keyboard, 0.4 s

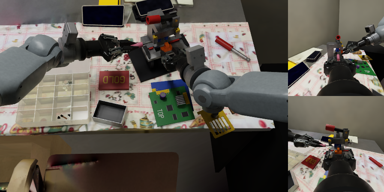R 77 769 588, -32 50 80, 93 1 36, 38. L -30 742 586, 88 34 34, 36 0 -93, 16. Camera 876, 0 88 47, 100 0 0

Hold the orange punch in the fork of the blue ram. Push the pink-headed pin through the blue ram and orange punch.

R> a2 r1 w6 x38 L> d1 w1 x16
